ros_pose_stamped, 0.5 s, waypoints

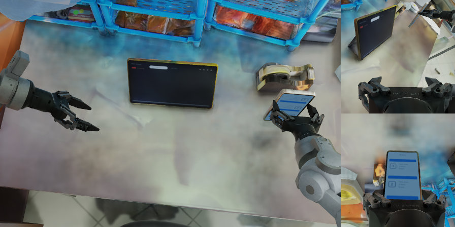R 506 -313 153, 77 7 -63, -4 100 6, 88. L 397 191 189, -6 -79 -61, -67 -43 61, 101. Camera 153 -28 1119, 29 3 -96, 11 -99 0
right_pose: {position: {x: 0.5055, y: -0.3128, z: 0.1529}, orientation: {x: -0.006, y: 0.903, z: 0.036, w: 0.427}}
right_gripper: {position: 0.0879}
left_pose: {position: {x: 0.3966, y: 0.1912, z: 0.1892}, orientation: {x: 0.834, y: -0.335, z: 0.134, w: 0.418}}
left_gripper: {position: 0.1014}

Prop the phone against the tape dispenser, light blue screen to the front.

right_pose: {position: {x: 0.5126, y: -0.3121, z: 0.1391}, orientation: {x: -0.037, y: 0.893, z: 0.025, w: 0.448}}
right_gripper: {position: 0.0601}
left_pose: {position: {x: 0.3965, y: 0.1913, z: 0.1892}, orientation: {x: 0.834, y: -0.335, z: 0.134, w: 0.418}}
left_gripper: {position: 0.1018}
